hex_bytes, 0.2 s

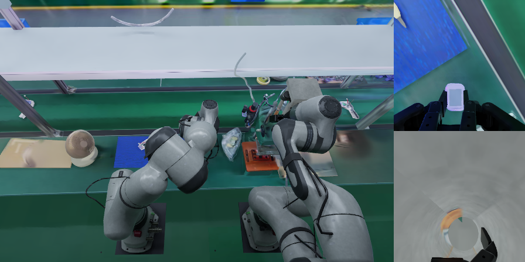R 393 825 547, 1 89 46, 100 -1 0, 88. L 77 1167 626, 1 100 0, 49 0 87, 27. Camera 1215, 1 86 51, 100 -2 0

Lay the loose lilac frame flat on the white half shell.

80080080080080080000093474F7A180B7F2820FF3
